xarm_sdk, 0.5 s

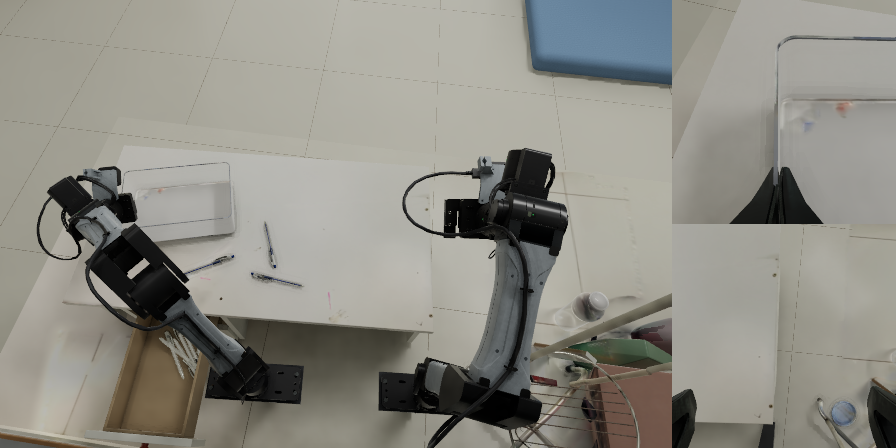R 278 -229 577, 48 1 -88, 4 -100 1, 98. L 389 569 355, 67 17 -72, 23 -97 -1, 2. Camera -104 16 1258, 46 2 -89, 6 -100 1
right.set_servo_cartesian([278.2, -229.0, 577.1, 179.5, -28.5, 2.3])
right.set_gripper_position(850)
left.set_servo_cartesian([388.6, 569.3, 354.8, -178.9, -43.7, 12.4])
left.set_gripper_position(21)

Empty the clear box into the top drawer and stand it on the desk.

right.set_servo_cartesian([278.2, -228.8, 577.1, 179.6, -28.5, 2.3])
left.set_servo_cartesian([402.3, 563.0, 336.3, -183.1, -47.5, 12.9])
left.set_gripper_position(0)
